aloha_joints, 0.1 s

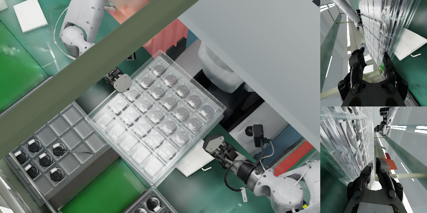R joints -65 -41 39 -72 -127 33 -75, 296 -129 113, -7 100 1, 0 -1 100, 8. L joints 102 -24 -74 -107 145 17 54, 247 184 149, 7 -93 -37, -2 37 -93, 50. Camera 515 257 1150, -23 -25 -94, -73 68 0
[1.788, -0.415, -1.292, -1.860, 2.537, 0.302, 0.934, 0.41, -1.126, -0.722, 0.684, -1.250, -2.220, 0.572, -1.310, 0.06]

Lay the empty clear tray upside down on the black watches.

[1.788, -0.415, -1.292, -1.860, 2.537, 0.302, 0.934, 0.41, -1.121, -0.725, 0.678, -1.242, -2.238, 0.567, -1.310, 0.00]
